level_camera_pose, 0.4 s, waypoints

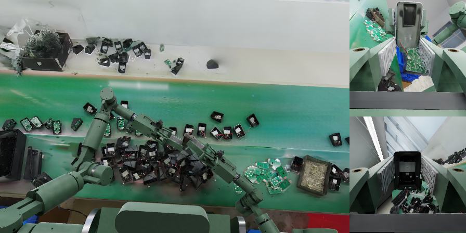R 83 951 396, -78 -28 56, 25 67 70, 40. L 37 974 391, 87 12 -48, -28 -69 -67, 36. Camera 1183, 1 88 47, 100 -1 0
R521738349422472556525567570040 L509743348587512452472431433036

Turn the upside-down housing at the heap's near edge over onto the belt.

R523738348422471556525567570000 L501743352587513452473431433081
